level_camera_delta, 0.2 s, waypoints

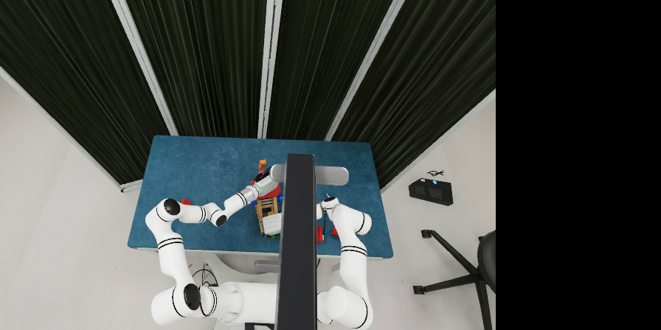R 120 1213 293, 5 97 -25, -98 1 -17, 18, tips -9 81 131, -8 124 137, -15 90 84, -33 89 79, -52 94 76. L 77 1050 526, -14 50 86, 99 -1 16, 15, tips -7 73 133, -5 113 140, 5 84 86, 23 85 82, 42 91 79. Camera 1268, 1 88 48, 100 -1 0

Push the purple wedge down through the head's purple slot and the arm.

R500500500500500500482t500500500i500501500r500500500 L500506501500500500485t500500500i500500500m500500500r500500500
